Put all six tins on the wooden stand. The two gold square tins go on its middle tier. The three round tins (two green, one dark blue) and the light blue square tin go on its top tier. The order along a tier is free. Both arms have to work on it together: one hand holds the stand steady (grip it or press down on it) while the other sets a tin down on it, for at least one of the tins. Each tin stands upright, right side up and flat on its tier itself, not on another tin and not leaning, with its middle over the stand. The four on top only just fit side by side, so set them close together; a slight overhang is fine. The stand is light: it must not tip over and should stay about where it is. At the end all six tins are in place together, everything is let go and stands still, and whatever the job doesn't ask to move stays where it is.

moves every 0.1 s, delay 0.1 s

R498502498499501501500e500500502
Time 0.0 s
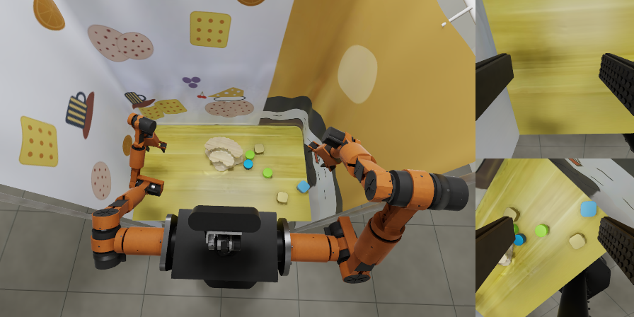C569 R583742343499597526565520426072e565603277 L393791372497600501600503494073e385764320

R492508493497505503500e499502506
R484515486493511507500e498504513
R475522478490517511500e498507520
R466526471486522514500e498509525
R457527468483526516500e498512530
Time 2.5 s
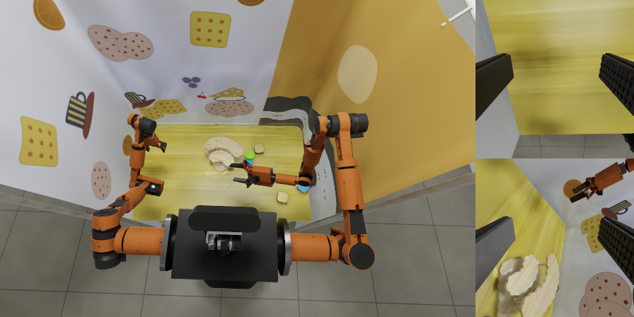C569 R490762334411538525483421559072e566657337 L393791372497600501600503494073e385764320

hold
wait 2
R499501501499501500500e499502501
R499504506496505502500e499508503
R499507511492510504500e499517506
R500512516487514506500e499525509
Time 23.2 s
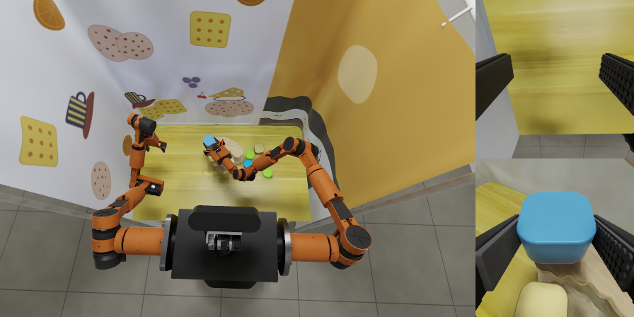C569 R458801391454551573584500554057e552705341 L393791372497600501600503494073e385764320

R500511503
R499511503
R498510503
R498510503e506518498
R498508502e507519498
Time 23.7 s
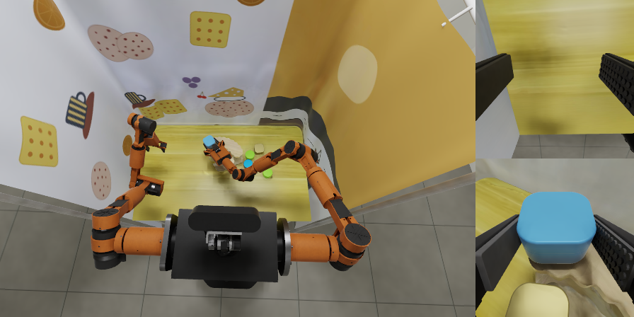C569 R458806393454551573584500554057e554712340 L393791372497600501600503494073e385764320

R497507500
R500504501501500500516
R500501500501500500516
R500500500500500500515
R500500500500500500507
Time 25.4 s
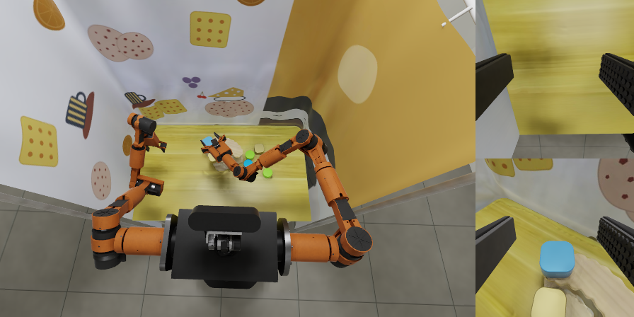C569 R459780388453550573584500555071e562697345 L393791372497600501600503494073e385764320

R501496500
hold
hold
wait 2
L502502501500501499500e500501499
L506508503501505498500e499503496
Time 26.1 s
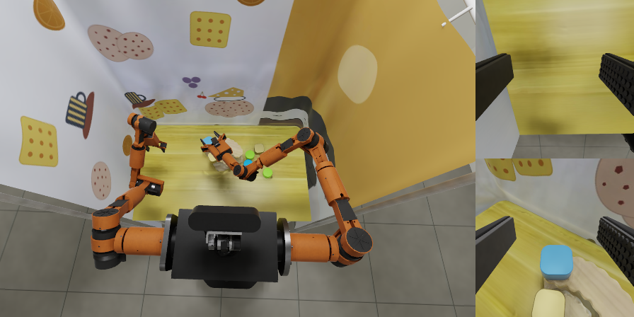C569 R459777388453550573584500555071e562695345 L393791372498600501600502494073e385764319

L513515506502510495500e498507492
L520522509503514493500e498510488
L526528510504517491500e497512484
L532533510505520489500e496514480
L538535509507522487500e496515476
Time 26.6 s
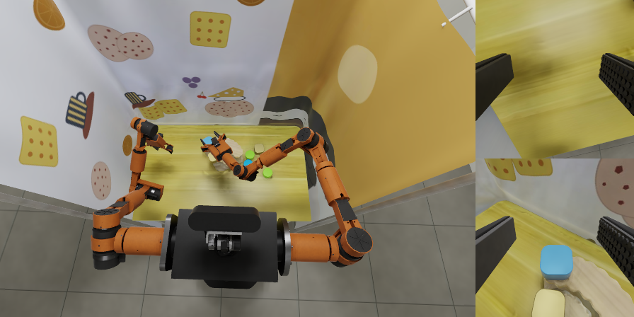C569 R459777388453550573584500555071e562695345 L404801376511599505595491469073e384768314

L543535507509522485500e496516473
L546534505510522484500e495516471
L547531503512520483500e495516470
L547528502514518483500e495515468
L545524501515516484500e495514467
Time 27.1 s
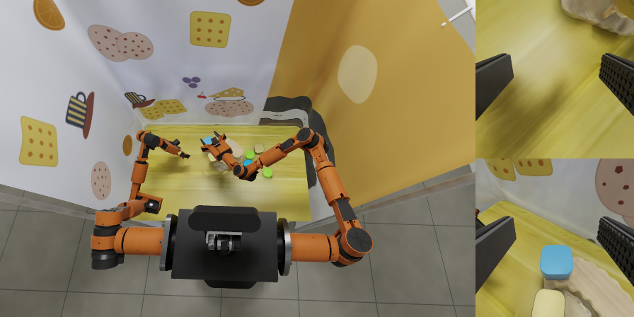C569 R459777388453550573584500555071e562695345 L427818379542590513569477431073e381776300

L540520501516513484500e495512467
L534516500516510485500e495511467
L528514500516506487500e495509468
L521511502515503489500e495507470
L514509502514501491500e496506473
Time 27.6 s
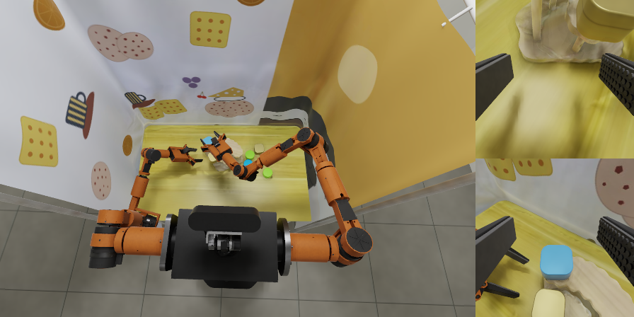C569 R459777388453550573584500555071e562695345 L446826379568568526547486413073e378782283

L509508502513500493500e496504475
L504508501511498495500e497503478
L501506502508498496500e498502482
L499504501506498498500e498501488
L499502501503498499500e499501492
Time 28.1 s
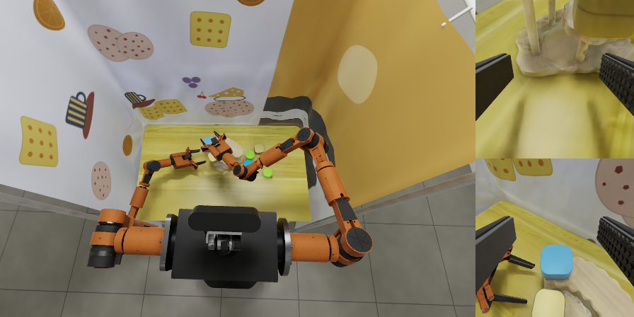C569 R459777388453550573584500555071e562695345 L449830380575554539547498412073e376784272

Le500500497
hold
hold
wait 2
L504502503501501500460
L507504505501501500460
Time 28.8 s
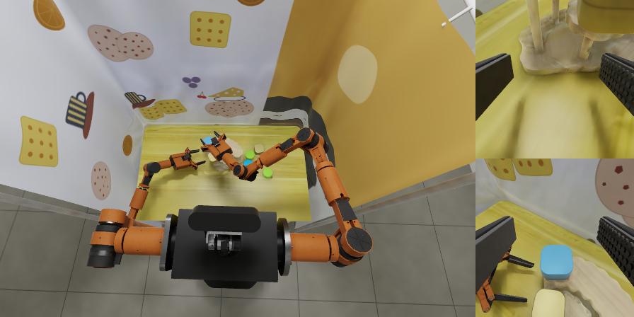C569 R459777388453550573584500555071e562695345 L449831380574553541548500412068e376785270

L505503504500500500460
L506502503500500500460
L507503504500500500475
L507503504500500500490
L506503503
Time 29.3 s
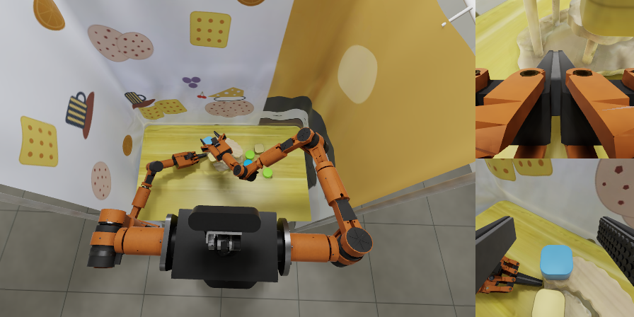C569 R459777388453550573584500555071e562695345 L452832382575553541548500412000e378785272

L505504503
L504504503
L504503502
L503502501
L502503501
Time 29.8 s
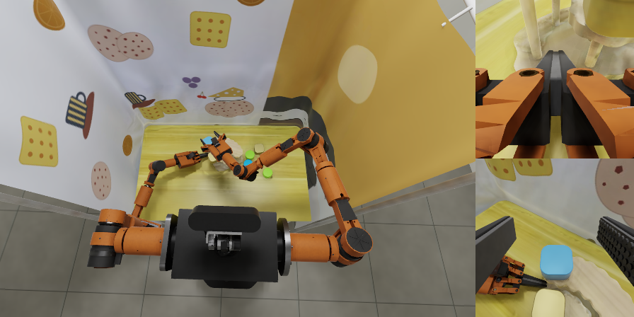C569 R459777388453550573584500555071e562695345 L454834384575553541548500412000e380785274

L501503501
L501503501
L501503501
L502503501
L502503501
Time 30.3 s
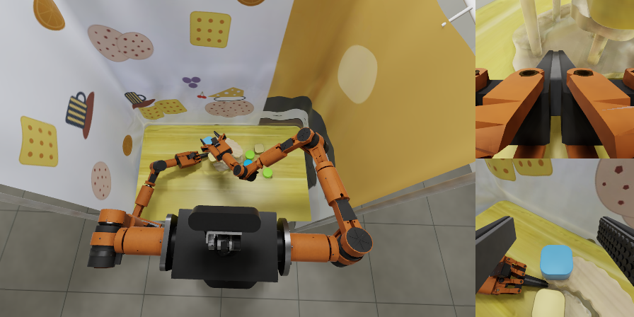C569 R459777388453550573584500555071e562695345 L455836384574553541548500412000e380785274

L501502500
L501502500
hold
L500502500
hold
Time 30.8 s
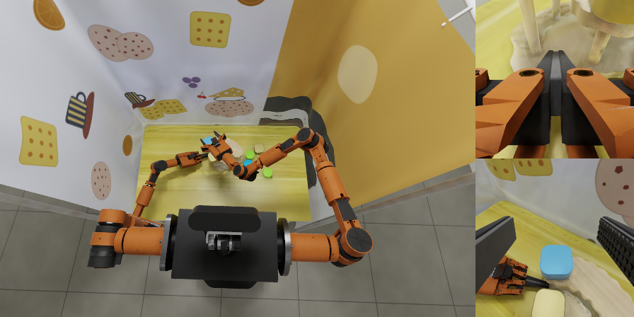C569 R459777388453550573584500555071e562695345 L455837384574553541548500412000e381785275

L501502500
L501502500
L501502500
L500503501
L500503501
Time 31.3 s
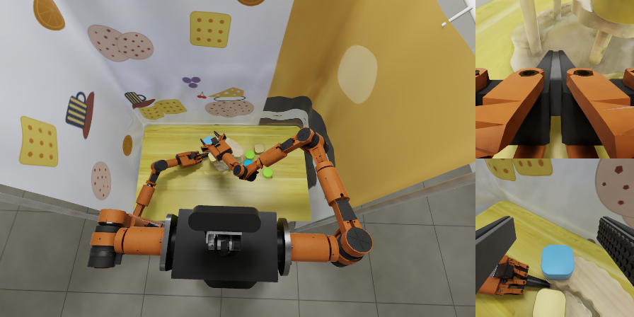C569 R459777388453550573584500555071e562695345 L456837385575552541548500412000e381785275

L500502500
L500502499
hold
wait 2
R501504496498499500500e500497500
R506517486495497499500e498490499
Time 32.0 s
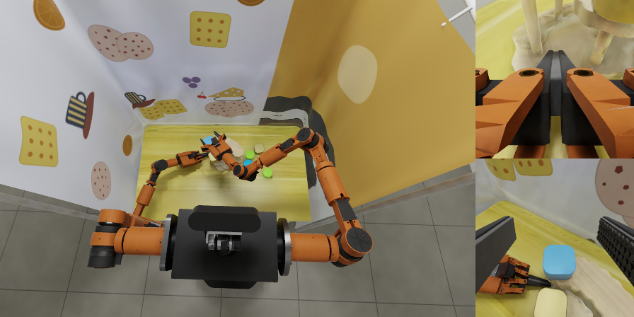C569 R460778388453550572584500555071e562694345 L456837386575552541548501412000e381785275

R517534475491496497500e494480498
R534547469488497494500e492473496
R555554471485500491500e491468495
R575555477484503489500e492466493
R589548485486507487500e493468492
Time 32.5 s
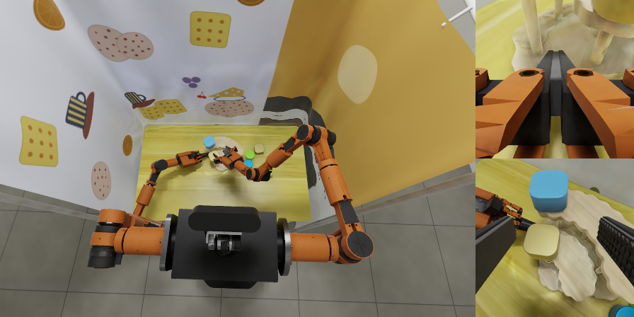C569 R479800374457569558583506555071e560683343 L456837386575552541548501412000e381785275

R592536493488510487500e494472492
R579523498491510489500e495478493
R551511501496507493500e497486495
R519503500499503498500e499495498
R503500500
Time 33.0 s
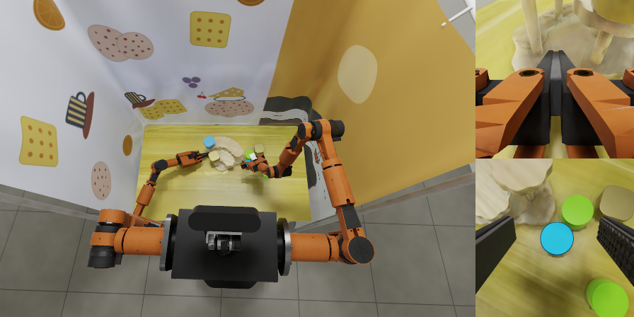C569 R515814369477584550591500542071e557672340 L456837386575552541548501412000e381785275

hold
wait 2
R500506500499500499500
R500511502
R500512502498501499500
R501512501498502499500e506512505
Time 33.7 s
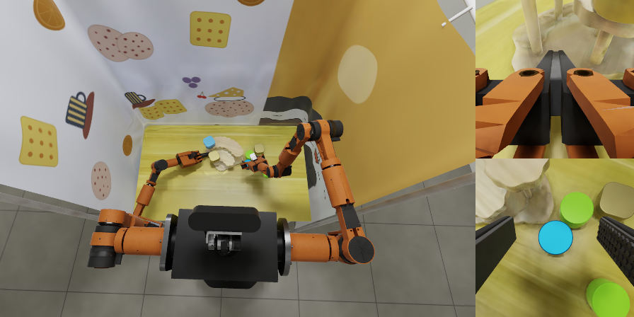C569 R515817370478585549591500541071e557673341 L456837386575552541548501412000e381785275

R500512501498502499500e507513505
R501514500497503499500
R500513501497503499500
R499512500497502499500
R499512500497502499500e502511502
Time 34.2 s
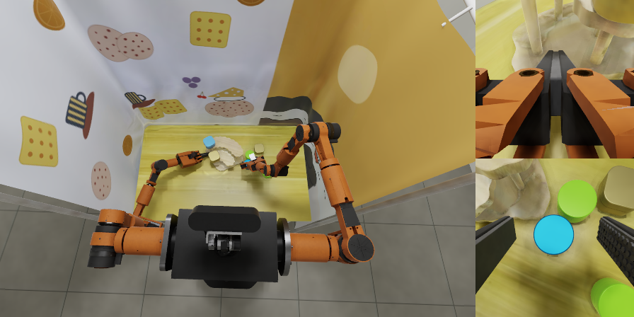C569 R515823371482587546593500537071e557678342 L456837386575552541548501412000e381785275

R499513501497502498500e504512503
R498513500497502499500
R500513500498502500500
R500513500
R500513500
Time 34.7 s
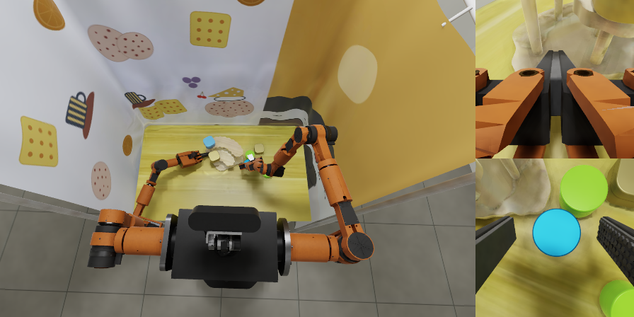C569 R514830371484589542594500535071e557684342 L456837386575552541548501412000e381785275

R500512500
R500512499
R500513499e509517503
R500513499e511519504
R501512499
